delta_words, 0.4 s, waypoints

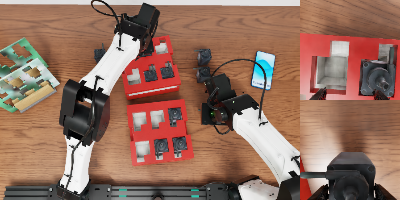R 209 816 222, 2 98 21, 100 -2 -3, 41. L -47 780 458, -9 91 41, 98 0 22, 40. Camera 903, 0 95 32, 100 0 0

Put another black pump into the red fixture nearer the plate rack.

R left 4 up 62 away 13 tipaway 4 ccw 10 tipleft 1 close 41 L left 86 up 17 tipnear 2 cw 3 tipleft 1 open 23
